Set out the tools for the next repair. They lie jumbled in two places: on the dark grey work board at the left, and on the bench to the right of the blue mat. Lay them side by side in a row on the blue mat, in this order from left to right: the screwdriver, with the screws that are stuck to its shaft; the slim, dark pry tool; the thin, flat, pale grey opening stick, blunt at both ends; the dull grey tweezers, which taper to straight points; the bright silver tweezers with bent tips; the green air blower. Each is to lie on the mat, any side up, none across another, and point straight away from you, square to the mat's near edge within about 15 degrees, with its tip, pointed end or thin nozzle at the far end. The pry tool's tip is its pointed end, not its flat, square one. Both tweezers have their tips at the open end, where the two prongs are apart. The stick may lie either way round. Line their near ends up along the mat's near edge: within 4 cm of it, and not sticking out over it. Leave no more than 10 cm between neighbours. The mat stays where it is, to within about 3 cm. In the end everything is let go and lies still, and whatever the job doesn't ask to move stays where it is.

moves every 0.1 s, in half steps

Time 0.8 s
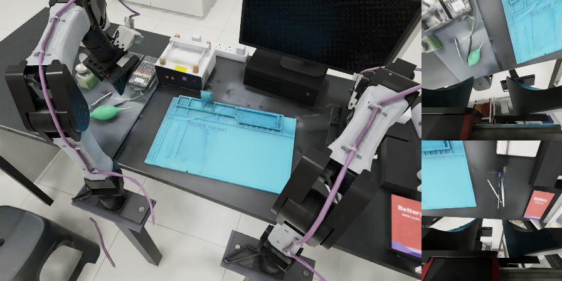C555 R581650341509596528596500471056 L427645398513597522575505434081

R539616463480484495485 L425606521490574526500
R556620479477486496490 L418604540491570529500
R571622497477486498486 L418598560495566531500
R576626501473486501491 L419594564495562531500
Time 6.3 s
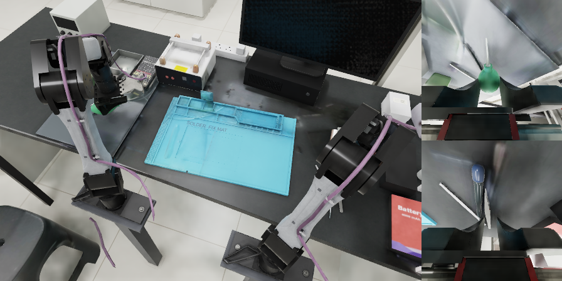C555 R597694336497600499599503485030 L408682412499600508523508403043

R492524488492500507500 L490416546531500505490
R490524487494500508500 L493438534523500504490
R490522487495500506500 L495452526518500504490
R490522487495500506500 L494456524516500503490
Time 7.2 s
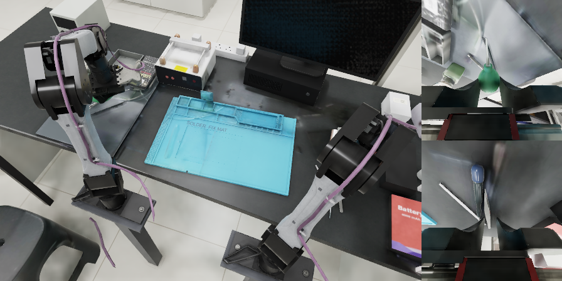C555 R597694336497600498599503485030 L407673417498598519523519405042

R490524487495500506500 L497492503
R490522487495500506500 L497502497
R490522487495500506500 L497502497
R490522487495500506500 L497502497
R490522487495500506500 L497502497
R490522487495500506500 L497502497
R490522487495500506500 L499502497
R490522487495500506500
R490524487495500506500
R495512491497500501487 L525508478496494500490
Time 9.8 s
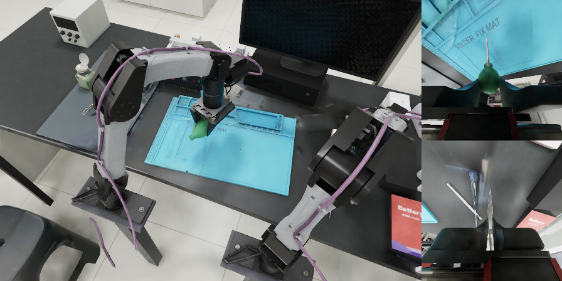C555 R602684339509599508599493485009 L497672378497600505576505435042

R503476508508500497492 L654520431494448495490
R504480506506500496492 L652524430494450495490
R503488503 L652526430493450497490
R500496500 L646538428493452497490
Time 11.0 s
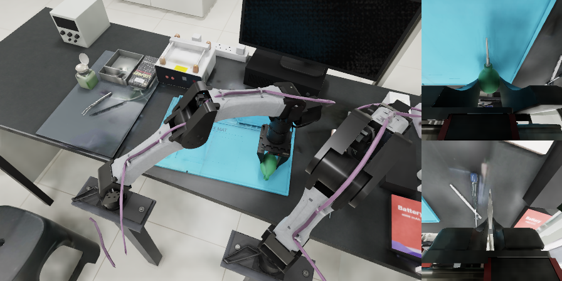C555 R602681340510599511598491485009 L544688356498600500597502475042

L499534488499500508490
L500530489498500505490
L499530488498500505490
L497530488498502505490
L496528489499502508514
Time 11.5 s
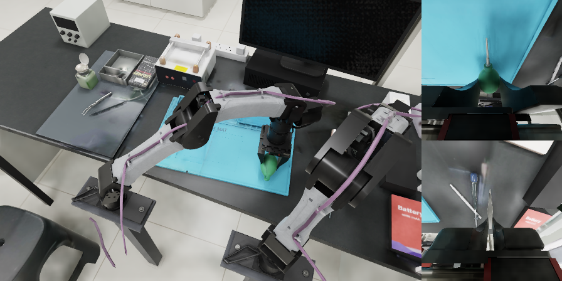C555 R602681340510599511598491485009 L545689356497600500597503475043

L496526489499502508509
L499520493498500504533
L499508497500500500524
L498502499500500500514
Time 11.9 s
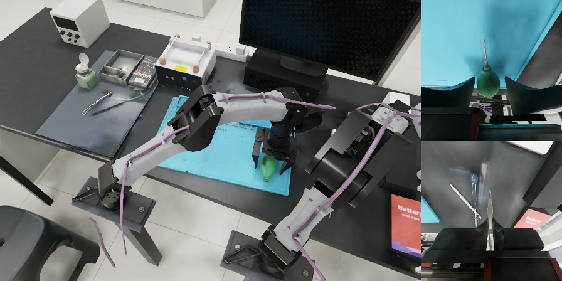C555 R602681340510599511598491485009 L545692355495600499597504475075

L496502498
L496502498
L496502498
L502472501502500495500
L510440502504500486500
L514410504506500481500
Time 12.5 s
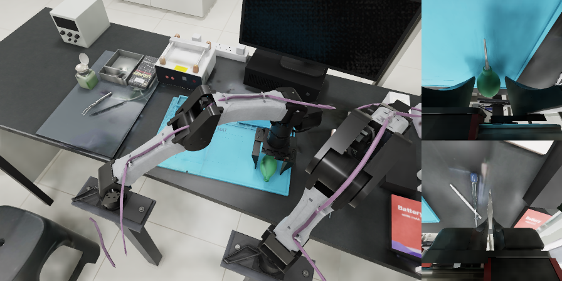C555 R602681340510599511598491485009 L545691355496600500597504475076

L519380506507502475500
L515394505506500481500
L514422504504500486500
L514450504502500490500
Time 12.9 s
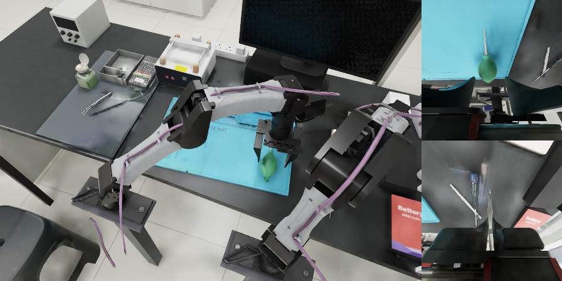C555 R602681340510599511598491485009 L546681355501600501597499475076

L512464503501502492500
L512470503503502493500
L509478504503500493500
L507482503502500495500
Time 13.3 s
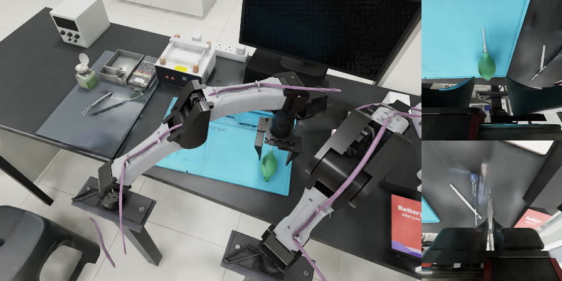C555 R602681340510599511598491485009 L546679355502600502597498475076

L504484502
L504484502
L504486500
L502490501
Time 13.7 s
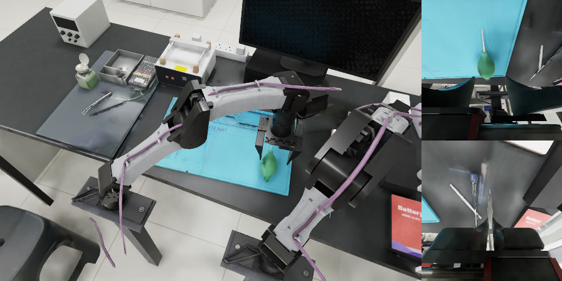C555 R602681340510599511598491485009 L547678356503600502597497475076

L502490501
L502490501
L502490501
L500492500
L500492500
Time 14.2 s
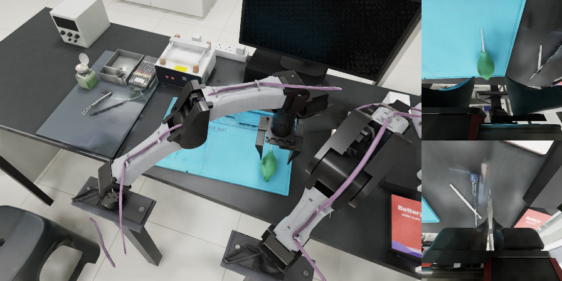C555 R602681340510599511598491485009 L547678356504600502597497475076

L500494500
hold
hold
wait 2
L486480511500492496500
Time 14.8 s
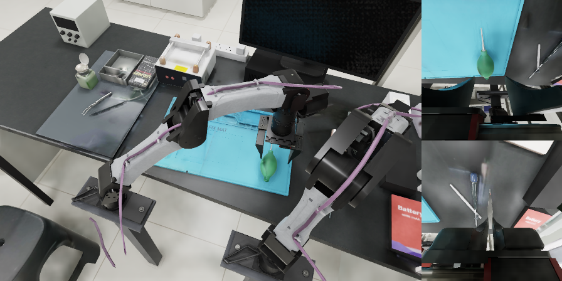C555 R602681340510599511598491485009 L547677356505600502597496475076

L474460523502486490500
R467494505498498504492 L435462543502466490500
R436490511495498506492 L405478560501448494500
R400478523497500507492 L367502576495428502493
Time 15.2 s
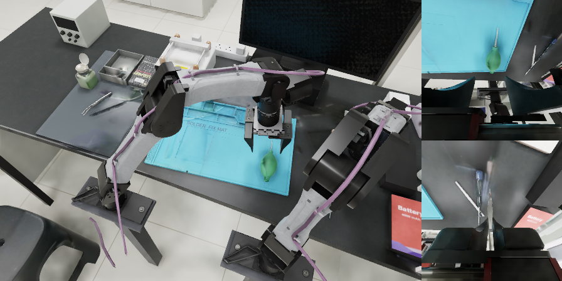C555 R598679341509599510599493487009 L537669360512599505599489490074

R373476535497504507492 L354520581493420506493
R352486537496510509492 L347526578493416506492
R346500536495514511492 L348524574494416504500
R340512534495518511492 L348522574494416504494
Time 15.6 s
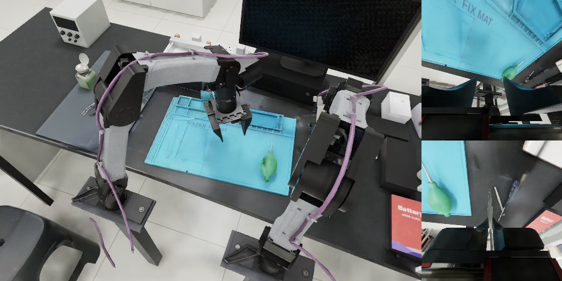C555 R575674350505599511599496491009 L513669372509599507594489532065

R339516531493520510492 L350522575494416504500
R341516536493522510492 L349524573494416504494
R344516544493522510492 L350526571495416502500
R347518548494522508492 L348526570495418502494
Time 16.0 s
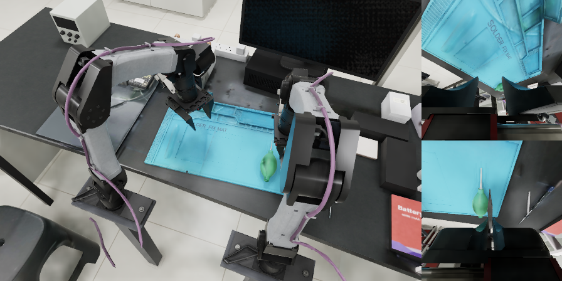C555 R552674356502600509599499490009 L492669383508599509574489566059

R347522552494522508492 L349524568493418501500
R350536547494522508492 L348524566493420501495
R354550542492522507492 L349526564494420499500
R376572532490522507492 L350532560489422500494
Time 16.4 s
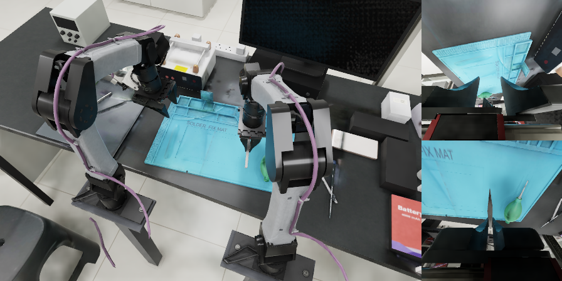C555 R528676364499600509599502487009 L468669397504599511538488592053

R395584525487520505492 L351540558487422501500
R434586505482518501492 L352540556486422498494
R460582495478514499492 L352538561488422497500
R478564490483510499492 L353528568493422497494
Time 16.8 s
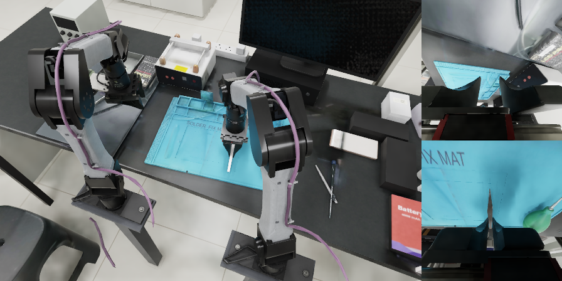C555 R517689367500600501598500480009 L440671408500600509490491599045

R484550493486506498492 L355520575495422496500
R485534495491504500492 L353524574496420494494
R486526496493504501492 L353532570494420493500
R488522497495502502514 L358546561494422493495
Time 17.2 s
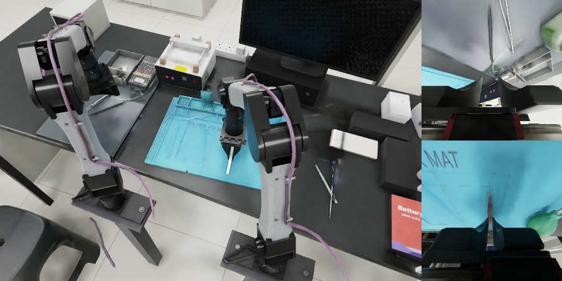C555 R516692366500600498598499479009 L416671422497599511451489586038

R488520497496502500507 L364556559494422493500
R488520497496502500522 L385562547494434493500
R488520497496502500514 L403562540494444495500
R488494503503502503510 L439550523494464495500
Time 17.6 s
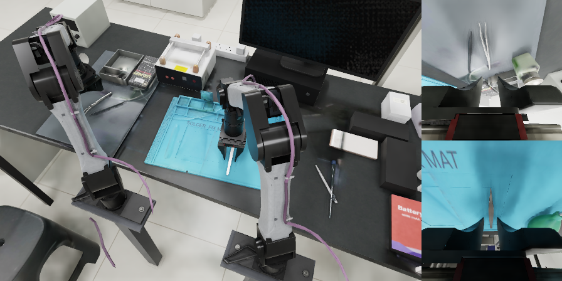C555 R516693366500600497598499478031 L400675430497599510427491568036

R488466512513502506500 L465540510495478498500
R487444518521502507500 L481534503495488498500
R487422525527500508500 L484532502495492498500
R490422522527500508500 L485532500495494498500
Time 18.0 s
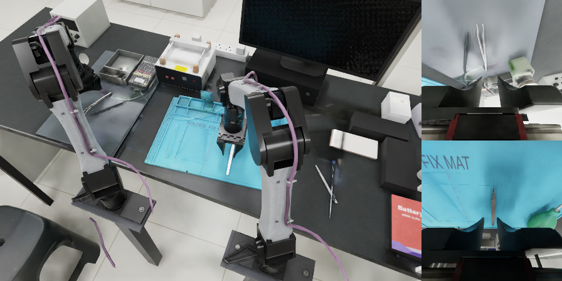C555 R515689368498600503597502478032 L398676431497599510423491563036

R493434516522498505500 L485532500495494498500
R494458508514500504500 L486530496495494498500
R496472505510500502500 L491520496
R497476503508500501500 L496508498
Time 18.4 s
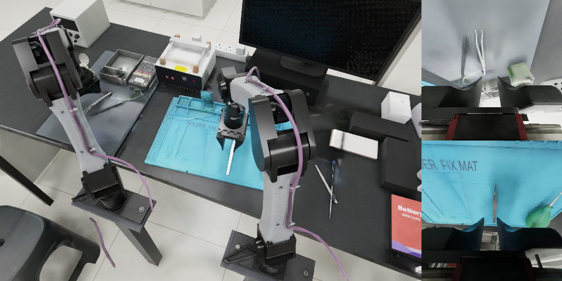C555 R514683370497600509597505478032 L396680431497600508421493561036

R497478503508500501500
R498478504508498501500
R498478504508498501500
R499482502505500502500
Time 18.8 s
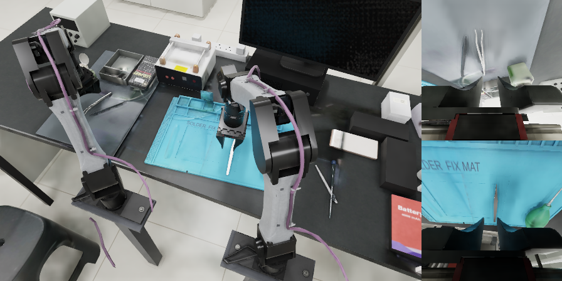C555 R514681370496599512597506478032 L396680431497600508421493561036

R500490500
hold
hold
hold
R527492493497520501500 L507522484493502497500
